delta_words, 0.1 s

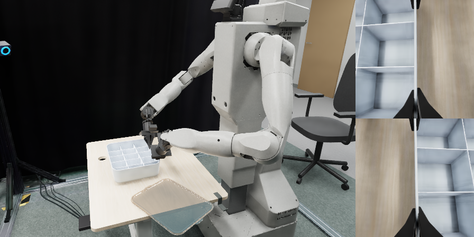R -159 646 1293, 13 76 -63, -93 -13 -35, 3. L -112 647 1173, -32 77 56, 92 13 36, 3. Camera 714, 0 34 94, 100 0 0

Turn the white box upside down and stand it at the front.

R left 4 up 30 near 9 tipnear 3 tipleft 7 close 3 L left 5 up 30 near 7 tipnear 3 tipleft 7 close 3
